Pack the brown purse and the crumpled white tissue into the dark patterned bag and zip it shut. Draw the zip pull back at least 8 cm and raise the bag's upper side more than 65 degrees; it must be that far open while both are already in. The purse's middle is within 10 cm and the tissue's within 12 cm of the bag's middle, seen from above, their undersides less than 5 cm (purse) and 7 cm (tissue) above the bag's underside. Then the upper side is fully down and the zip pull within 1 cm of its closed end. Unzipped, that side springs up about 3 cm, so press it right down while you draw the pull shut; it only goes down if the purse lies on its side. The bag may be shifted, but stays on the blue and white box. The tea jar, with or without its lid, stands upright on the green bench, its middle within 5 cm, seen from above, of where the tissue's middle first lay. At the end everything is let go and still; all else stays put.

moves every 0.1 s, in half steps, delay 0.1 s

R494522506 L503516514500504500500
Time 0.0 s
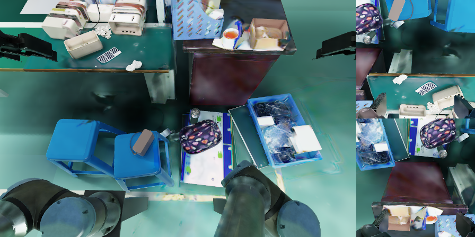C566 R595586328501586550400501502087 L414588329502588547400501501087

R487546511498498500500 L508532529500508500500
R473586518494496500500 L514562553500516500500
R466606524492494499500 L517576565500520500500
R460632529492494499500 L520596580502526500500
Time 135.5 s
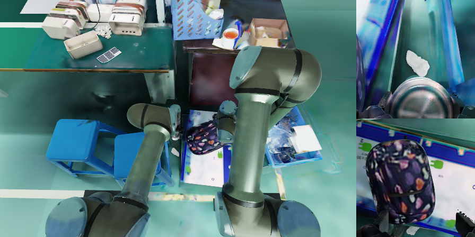C566 R559767345500600499515499401087 L492845359497594465401494492075

L501502482494500506490
L503502484494500506490
L504496502498500502490
L507488519504500498490
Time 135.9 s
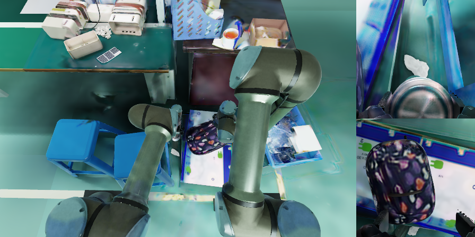C566 R559767345500600499515499401087 L492845357495592462401491492075

L506484531508500495490
L507482535508500495490
L503490520
L501496510
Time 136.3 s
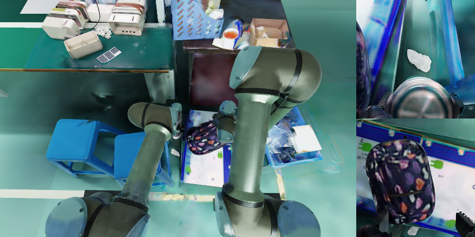C566 R559767345500600499515499401087 L494842362497594466400494492075

hold
hold
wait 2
L499480508504500500490
L499462514506500500490
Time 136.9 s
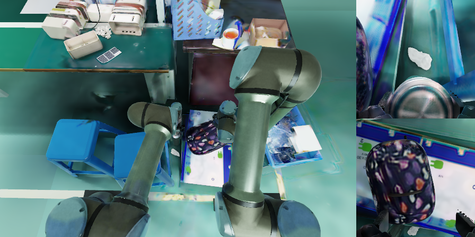C566 R559767345500600499515499401087 L493842363497594467400494492075

L500436524512500501490
L500428526512500501490
L497408518516500499490
L493396510518500499490
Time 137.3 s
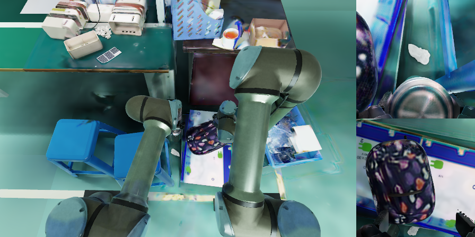C566 R559767345500600499515499401087 L493829367497596474400495492075

L492380503518500499490
L490378503516500501490
L490372499512500501490
L488368497510500501490
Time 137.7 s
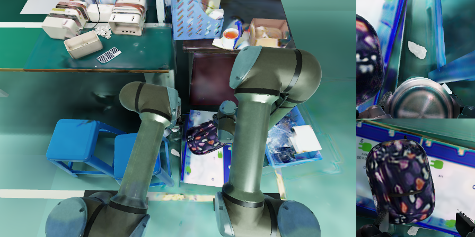C566 R559767345500600499515499401087 L491807366497599484400496491075

L488362497508500499490
L488362495506500498490
L486362497506500500490
L484362497
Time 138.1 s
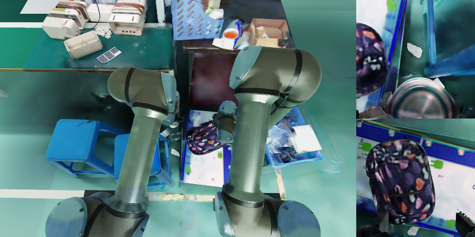C566 R559767345500600499515499401087 L490783366498599488400497491075

L478362498
L476362498
L472364502
L468364502
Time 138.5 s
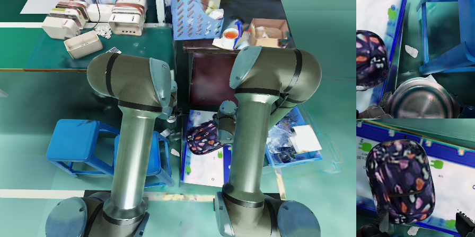C566 R559767345500600499515499401087 L485758365497599489400496491075

L466364503
L466364501
L464364505
L462366505
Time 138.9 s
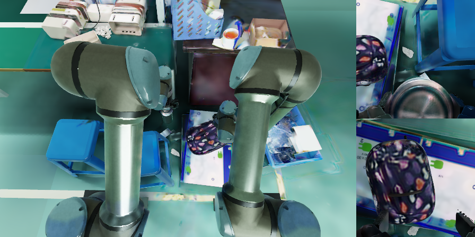C566 R559767345500600499515499401087 L479733366497599489400496491075

L457368507498500500490
L457368507
L453370509496500500490
L451368512
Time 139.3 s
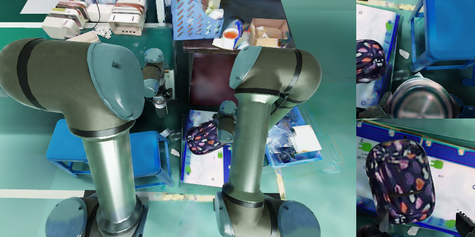C566 R559767345500600499515499401087 L472709367497599487400496491075

L447370514496500500490
L445372514
L445372516496500500490
L445372516
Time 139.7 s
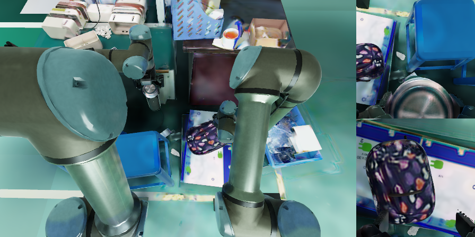C566 R559767345500600499515499401087 L462686369498599485400496491075

L449374518498500500490
L451376516498500502490
L454376519
L456376519
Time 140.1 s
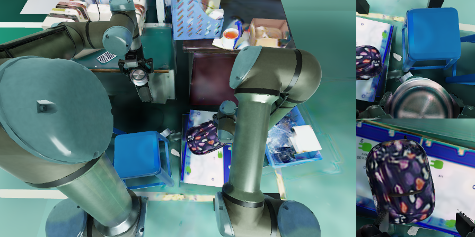C566 R559767345500600499515499401087 L453663372497598483400496491075

L458380525
L460384529
L462408555
L464430576
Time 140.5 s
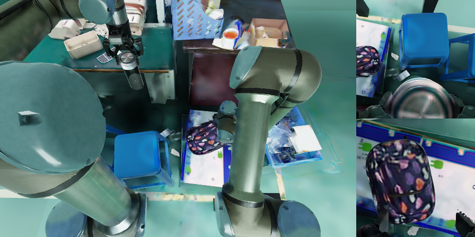C566 R559767345500600499515499401087 L446642378497599483400496491075

L471468598
L475490600
L478508605
L476508605
